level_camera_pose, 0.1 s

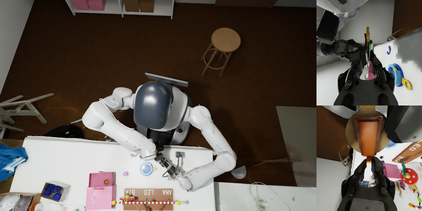R -96 1188 69, -16 99 -2, 28 3 -96, 13. L -8 1212 55, -73 -6 68, -1 100 7, 6. Camera 1340, 0 95 32, 100 0 0
R476797267484599498528503404013 L498803264427494568499600507006

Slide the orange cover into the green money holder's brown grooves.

R477797268484599498529503404000 L498803264427494568499600507000
